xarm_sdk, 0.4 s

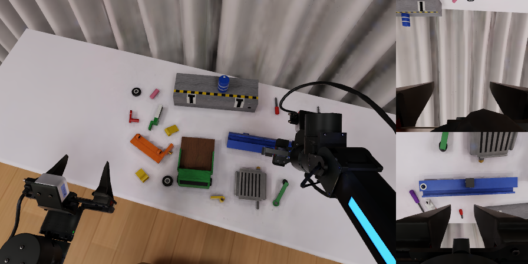R 393 -178 140, 38 6 -92, -3 100 6, 33. L 249 258 244, 99 3 -10, -3 100 -1, 84. Camera 149 6 763, 38 7 -92, 20 -98 0
right.set_servo_cartesian([393.0, -177.9, 140.1, 176.5, 22.4, -179.9])
right.set_gripper_position(332)
left.set_servo_cartesian([249.1, 258.4, 243.7, -171.6, 84.3, -170.0])
left.set_gripper_position(850)

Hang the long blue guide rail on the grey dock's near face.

right.set_servo_cartesian([430.1, -150.9, 83.3, 179.6, -2.9, -178.4])
right.set_gripper_position(324)
